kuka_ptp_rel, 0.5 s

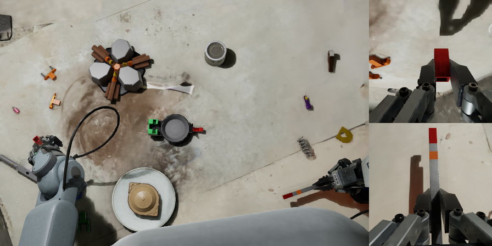R joints -80 37 9 68 -11 39 -55, 135 -345 36, -11 61 -79, 98 18 0, 11. L joints 80 -70 -20 -88 126 -13 46, 363 389 43, 47 39 -79, -63 77 1, 16. Camera 117 19 1204, 20 -3 -98, -14 -99 0

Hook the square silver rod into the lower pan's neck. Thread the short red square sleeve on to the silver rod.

R: PTP_REL {A1 2.02, A2 1.17, A3 1.15, A4 4.59, A5 3.87, A6 -9.90, A7 -2.08}
R: GRIP(0.0)
L: PTP_REL {A1 -0.06, A2 -3.07, A3 -3.44, A4 -11.07, A5 -8.73, A6 -10.64, A7 11.18}
L: GRIP(0.0)
